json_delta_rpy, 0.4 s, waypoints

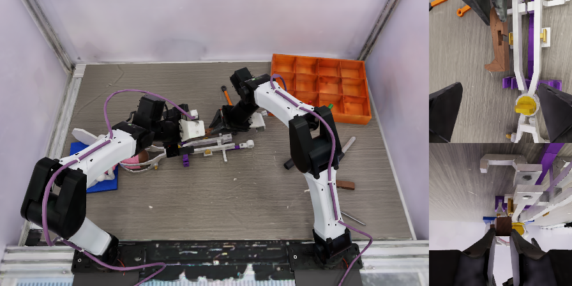R 388 0 78, -6 49 -87, -98 -17 -3, 18. L 354 92 112, 38 -65 -65, -90 -12 -41, 89. Camera -162 -9 962, 49 1 -87, -1 -100 -2

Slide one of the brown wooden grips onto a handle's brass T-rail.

{"right": {"position": {"x": -3.4, "y": -2.3, "z": -4.2}, "rotation": {"roll": 0.8, "pitch": 1.7, "yaw": -0.2}, "grip": 0.00}, "left": {"position": {"x": -2.6, "y": 0.8, "z": -2.9}, "rotation": {"roll": 0.2, "pitch": 0.7, "yaw": 0.2}, "grip": 1.00}}
